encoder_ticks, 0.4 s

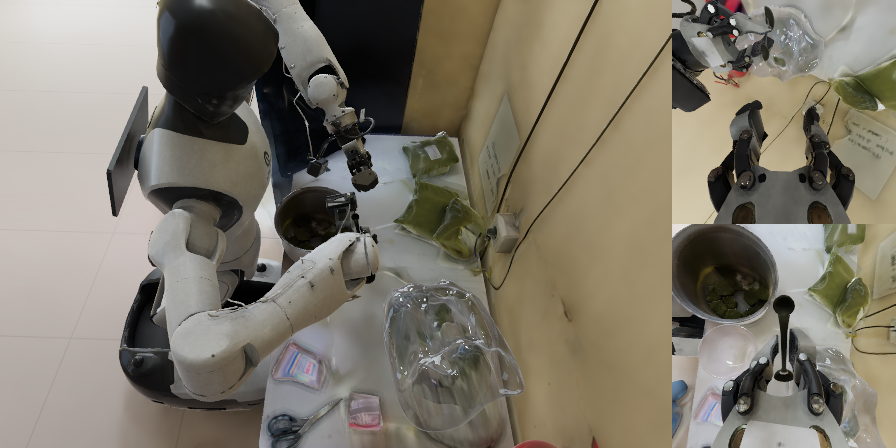R joints -130 27 137 -120 -17 -41 19, 357 -105 247, 10 71 -70, 97 10 24, 14. L joints 98 68 -121 -129 76 3 3, 379 -6 336, 45 -63 -63, 21 76 -61, 53. Camera 311 -726 1147, -1 59 -81, 100 3 1
574,2356,3601,686,1855,1586,2261,14,3165,2824,671,581,2910,2082,2079,53

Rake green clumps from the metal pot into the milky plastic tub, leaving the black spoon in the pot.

667,2310,3539,617,1991,1583,2385,0,3165,2823,671,580,2909,2082,2079,54
